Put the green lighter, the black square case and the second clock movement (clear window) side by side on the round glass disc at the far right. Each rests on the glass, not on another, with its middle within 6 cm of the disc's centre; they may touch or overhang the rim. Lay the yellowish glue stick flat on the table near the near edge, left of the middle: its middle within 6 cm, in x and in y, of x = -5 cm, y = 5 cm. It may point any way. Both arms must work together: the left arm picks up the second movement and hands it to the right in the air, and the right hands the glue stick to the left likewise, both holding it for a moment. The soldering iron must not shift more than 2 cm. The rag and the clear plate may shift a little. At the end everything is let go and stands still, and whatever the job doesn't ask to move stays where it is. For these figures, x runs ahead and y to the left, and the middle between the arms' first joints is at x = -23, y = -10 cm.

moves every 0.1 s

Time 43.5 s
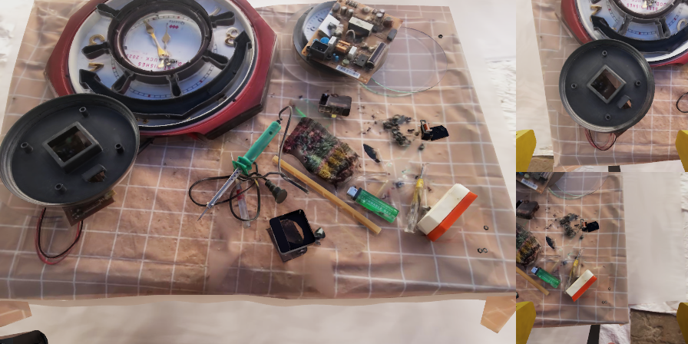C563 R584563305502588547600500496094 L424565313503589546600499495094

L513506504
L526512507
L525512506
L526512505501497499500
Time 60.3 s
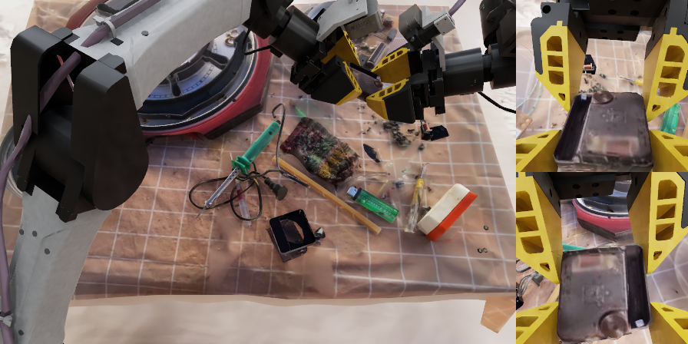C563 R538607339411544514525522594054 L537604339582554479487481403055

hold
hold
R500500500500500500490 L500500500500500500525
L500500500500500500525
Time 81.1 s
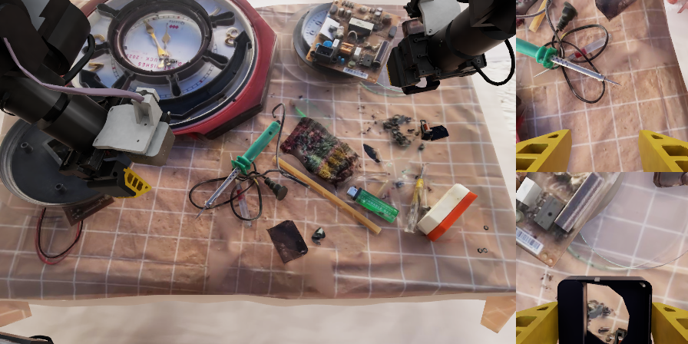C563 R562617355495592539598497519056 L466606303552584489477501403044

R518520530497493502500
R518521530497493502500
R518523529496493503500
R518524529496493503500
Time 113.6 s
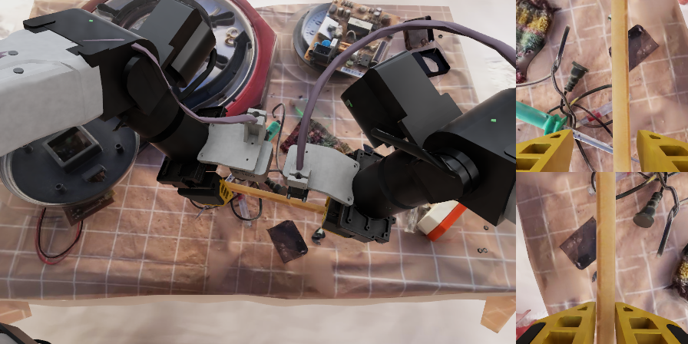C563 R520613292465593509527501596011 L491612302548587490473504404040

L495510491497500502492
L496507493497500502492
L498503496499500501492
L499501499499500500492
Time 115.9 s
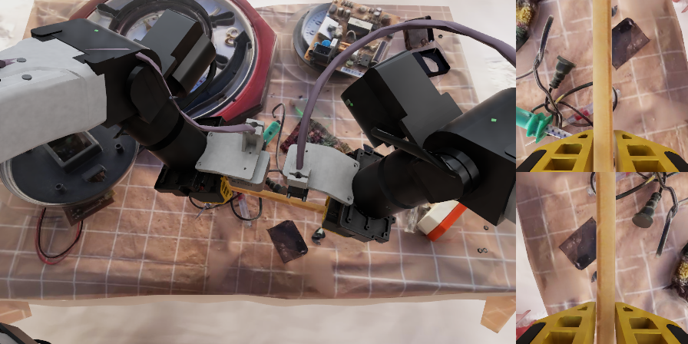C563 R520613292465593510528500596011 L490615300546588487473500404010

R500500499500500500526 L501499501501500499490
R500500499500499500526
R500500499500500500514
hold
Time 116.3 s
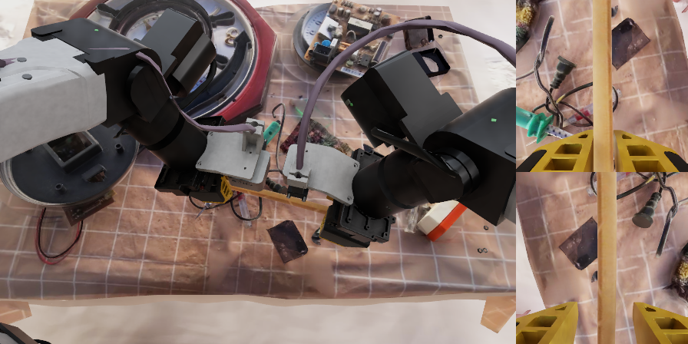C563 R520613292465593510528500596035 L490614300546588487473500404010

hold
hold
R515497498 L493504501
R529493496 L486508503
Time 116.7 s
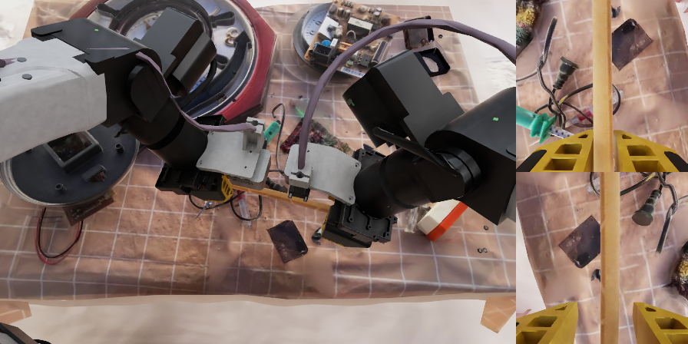C563 R522613292466594509529501596035 L490614301546588488473502404010

R530492495 L485509502
R532491492 L481512499499499501491
R536494488499497501500 L481514496498498501491
R541494486499497500500 L478515495498497501491
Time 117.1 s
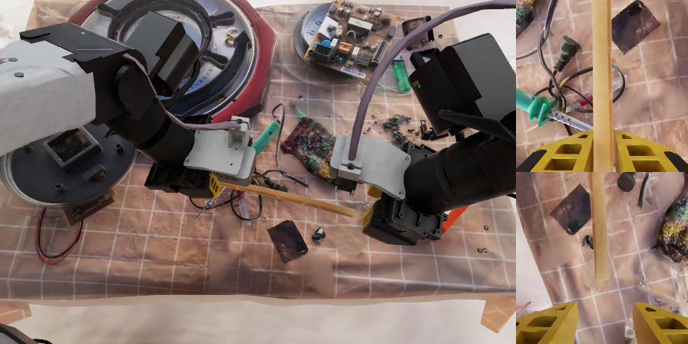C563 R532609292466594511531500595035 L486617303546588489476501403010

R529496488500496501500 L483510495
R527494486500495501500 L479508488500496500491
R530492483499495501500 L474507483501493500491
R535488483500496501500 L468507479500490500491
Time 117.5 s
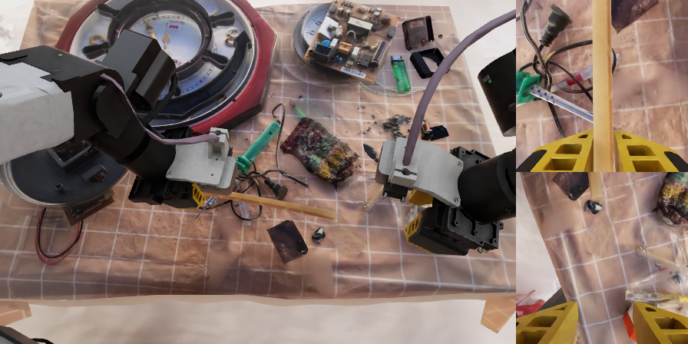C563 R546606288467594509532502595035 L479620300547588492482501402010

R524489490502495502500 L475506484500492500491
R510491497504495502500 L474508480499490501491
R500494499503495503500 L470510474499488501491
R498495499502497503500 L465511469498486502491
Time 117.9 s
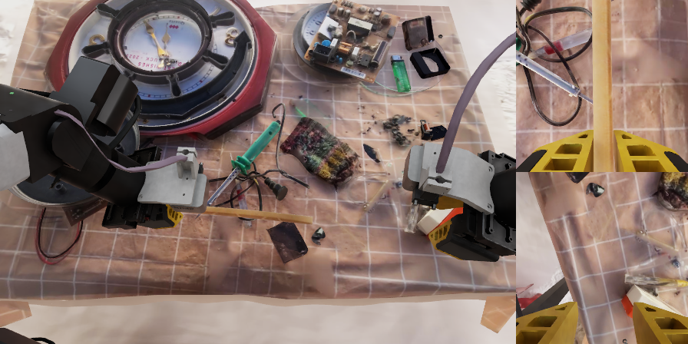C563 R550604286467594509529501596035 L470622294548588498492501400010

R499495499502498502500 L474508478499489502491
R499495499 L475511478499489502491
R499495499 L472514473498487502491
R499496500 L468516468498486502491
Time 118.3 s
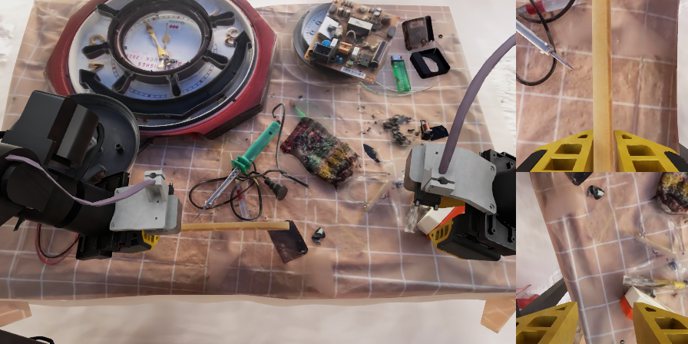C563 R550604286466593510528500596035 L462624288547588505505502400010

R499498500 L477513477498490502491
L481516478497492502491
L483519479497492502491
L483519478497492502491
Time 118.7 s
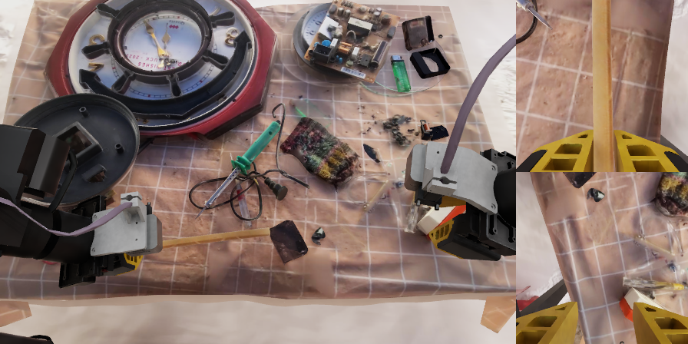C563 R550603286465593510527500596035 L456628282546588509515502401010

L485516483498494502491
L489516487498496502491
L492517489498498502491
L494517490
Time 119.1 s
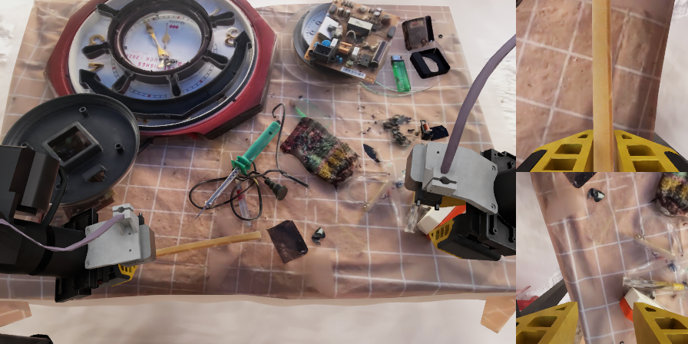C563 R550603286465593510527500596035 L454631280546588510519502402010

L495514491
L495514492
L496515493
L496516492
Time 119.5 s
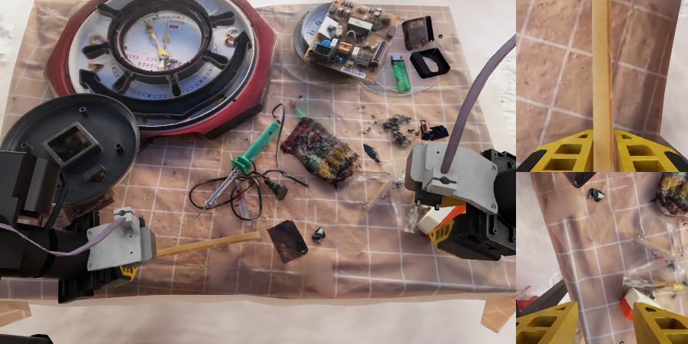C563 R550603286465593510527500596035 L454633280546588512520503402010

L496515490497501502491
L496512491497501502491
L496510491497501502491
L496509492
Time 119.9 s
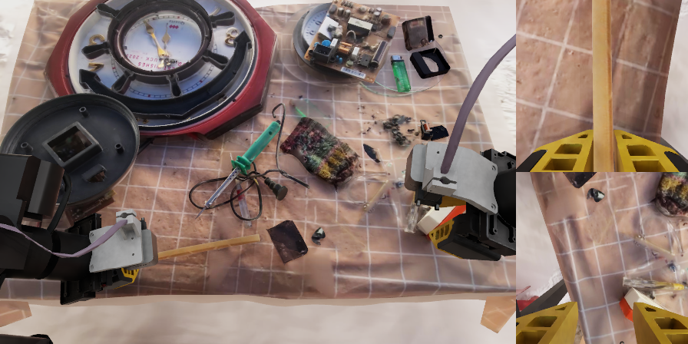C563 R550603286465593510527500596035 L454634280545588511519502402010

L496508492
L496508492
L497506494
L498504496
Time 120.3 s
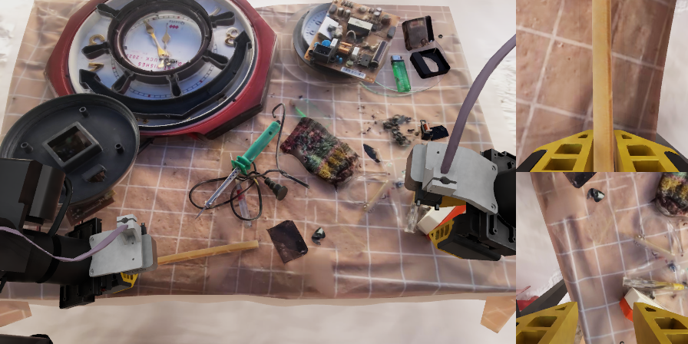C563 R550603286465593510527500596035 L453636278544589509519501402010

L499502498
L500501498
L500501499
hold
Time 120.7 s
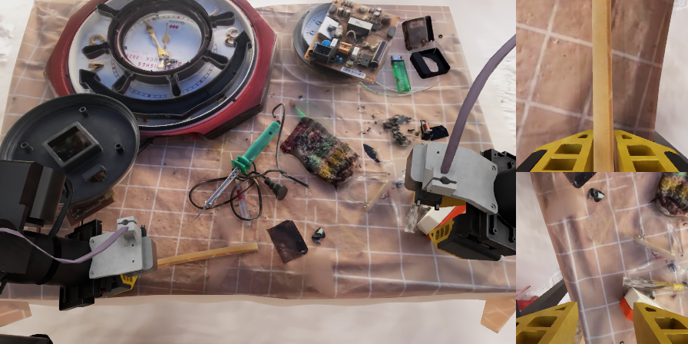C563 R550603286465593510527500596035 L453636278544589509519500402010

hold
hold
L500500500500500500521
L500500500500500500521
L500500500500500500515
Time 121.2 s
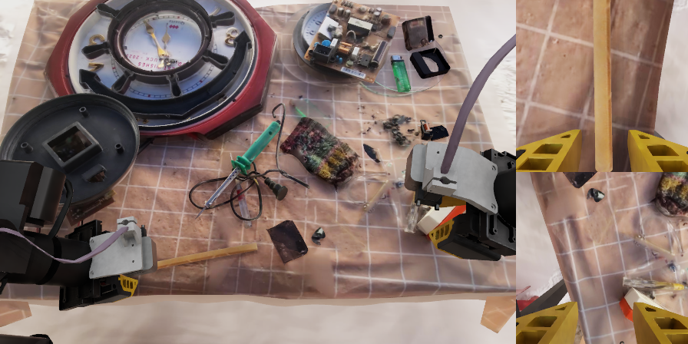C563 R550603286465593510527500596035 L453636278544589509519500402029

hold
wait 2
L500495501
L500491501
L500484503
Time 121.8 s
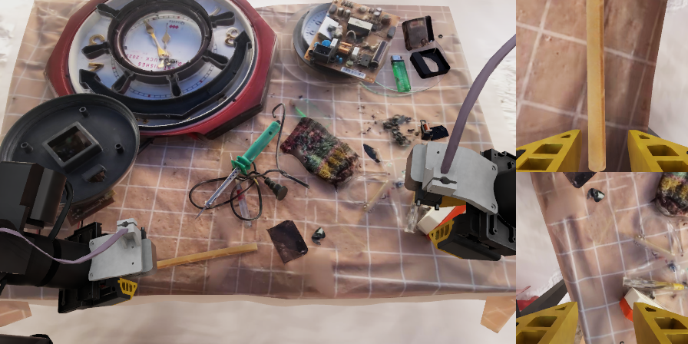C563 R550603286465593510527500596035 L452636276544590506519497402029

L501476509503500499500
L499461515506500499500
L498452516506500499500
L490449515507500499500
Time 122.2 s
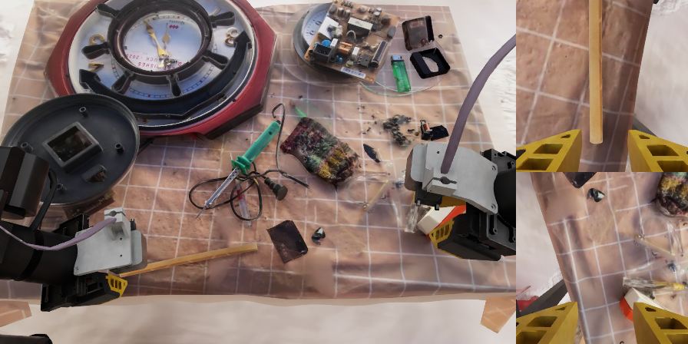C563 R550603286465593510527500596035 L451627276543590505520495402029

L484450512506501499500
L482459508507502499500
L483467508508504499500
L487475506507505499500
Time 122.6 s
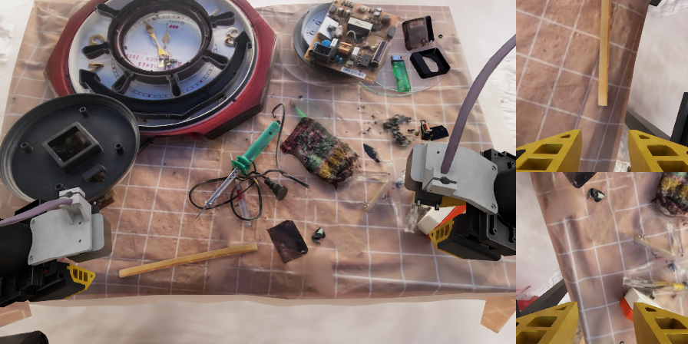C563 R550603286465593510527500596035 L445617276543590506524495403029

L489479507507505499500
L495484507506505499500
L499488507505504499500
L501490506504503499500
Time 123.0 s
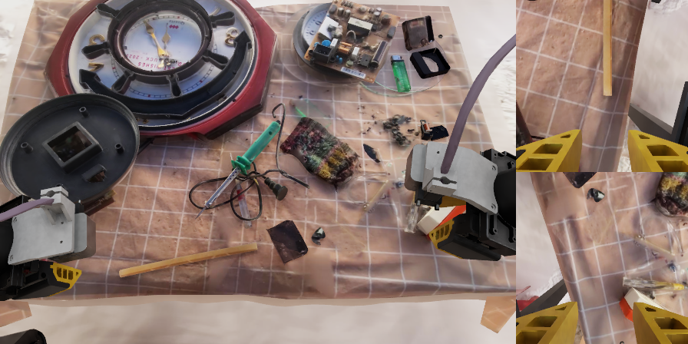C563 R550603286465593510527500596036 L442614277543590508520499402029

L501490506504502499500
L501490506504501499500
L501491506503501499500
L501493504
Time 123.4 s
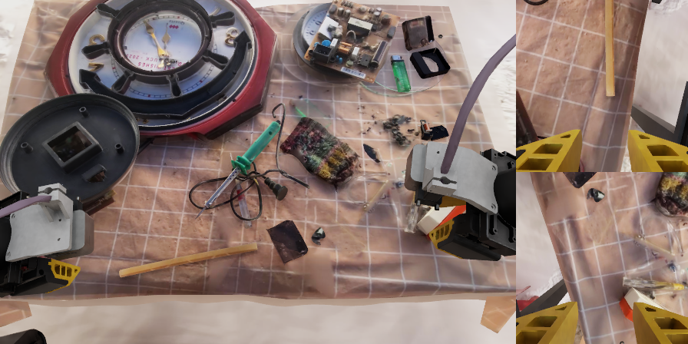C563 R550603286465593510527500596036 L442612278544590509519500402029

L501496502
L501498501
hold
hold
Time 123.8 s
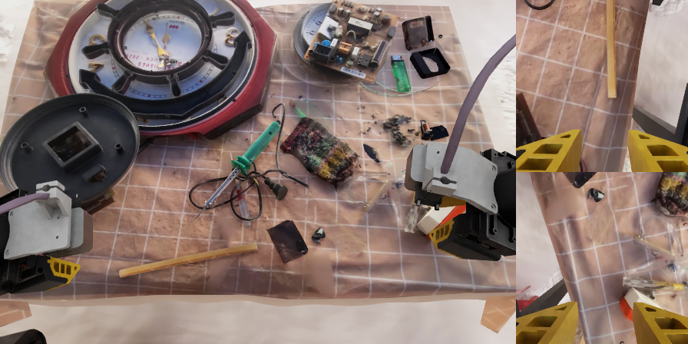C563 R550603286465593510527500596036 L443612278544589509519501402029

hold
hold
hold
hold
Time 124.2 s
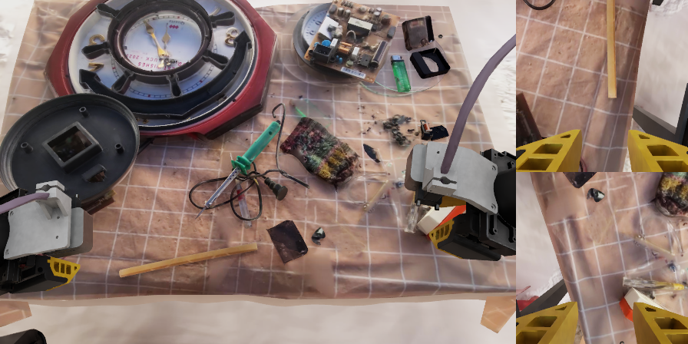C563 R550603286465593510527500596036 L443611278544589509519501402029

hold
hold
hold
hold
